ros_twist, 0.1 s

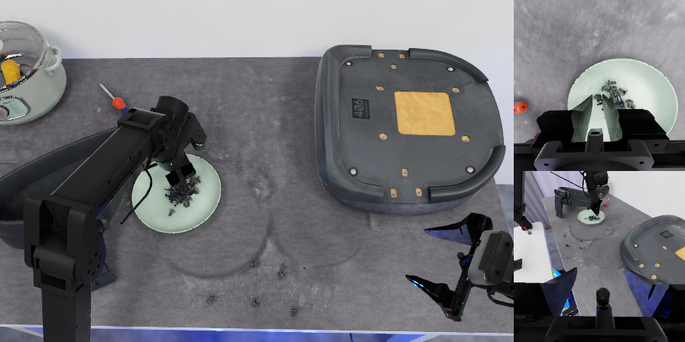R 228 -274 183, 42 71 -57, 86 -50 1, 87. L 468 180 35, 20 -6 -98, -85 -50 -14, 18. Camera 11 -17 850, 49 3 -87, 2 -100 -2

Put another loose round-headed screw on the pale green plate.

right_twist: {linear: {x: 0.000, y: 0.000, z: 0.000}, angular: {x: 0.00, y: 0.00, z: 0.00}}
right_gripper: {position: 0.088}
left_twist: {linear: {x: -0.088, y: -0.060, z: 0.069}, angular: {x: 0.06, y: 0.11, z: -0.06}}
left_gripper: {position: 0.034}
